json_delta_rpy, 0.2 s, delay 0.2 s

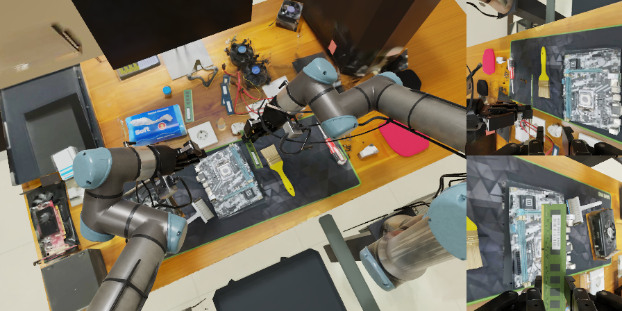R 456 -81 153, -1 60 -80, 4 80 60, 29. L 421 86 259, 8 -67 -73, -4 73 -68, 26. Camera 126 109 1082, 30 -13 -95, -38 -92 0

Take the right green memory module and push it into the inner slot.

{"right": {"position": {"x": 0.0, "y": 0.8, "z": -0.1}, "rotation": {"roll": 0.0, "pitch": 0.2, "yaw": 0.0}, "grip": 0.23}, "left": {"position": {"x": 0.5, "y": -9.0, "z": -9.1}, "rotation": {"roll": -0.2, "pitch": 0.1, "yaw": -0.1}, "grip": 0.28}}
